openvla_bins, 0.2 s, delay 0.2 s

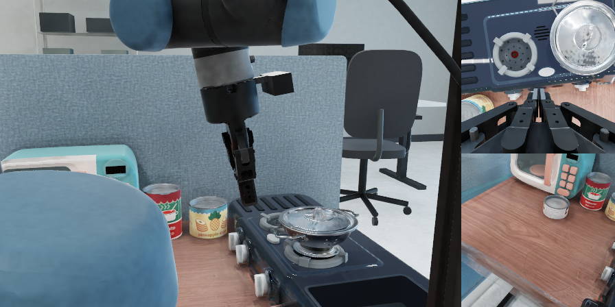R 24 54 604, 19 96 22, 10 20 -97, 1. Camera 287, 0 -98 -20

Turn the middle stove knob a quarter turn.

128 139 131 128 127 127 1
